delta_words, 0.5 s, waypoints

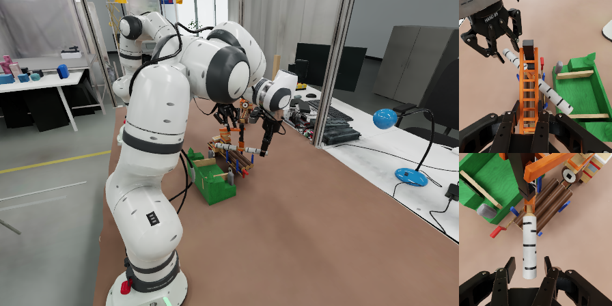R 152 538 873, -17 98 5, 29 0 96, 54. L 11 480 984, 28 81 -51, -88 1 -47, 31. Camera 716, 0 53 85, 100 0 0

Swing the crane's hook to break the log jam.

R left 2 down 3 away 1 cw 1 close 3 L tipaway 0 close 31
